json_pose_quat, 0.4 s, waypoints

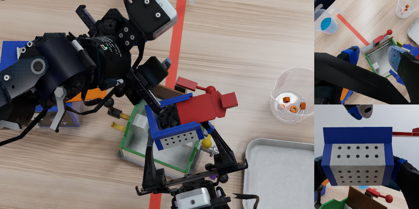R 268 -20 222, 81 38 45, 34 -92 19, 68. L 343 21 299, 51 -44 -73, -71 -70 -7, 40. Camera 57 -20 913, 33 4 -94, 13 -99 0
{"right": {"position": [0.268, -0.020, 0.222], "rotation": [0.100, -0.498, -0.169, -0.844], "gripper": 0.068}, "left": {"position": [0.343, 0.021, 0.299], "rotation": [0.110, 0.855, -0.368, 0.347], "gripper": 0.040}}

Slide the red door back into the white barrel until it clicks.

{"right": {"gripper": 0.045}, "left": {"position": [0.322, -0.026, 0.323], "rotation": [0.124, 0.822, -0.462, 0.310]}}
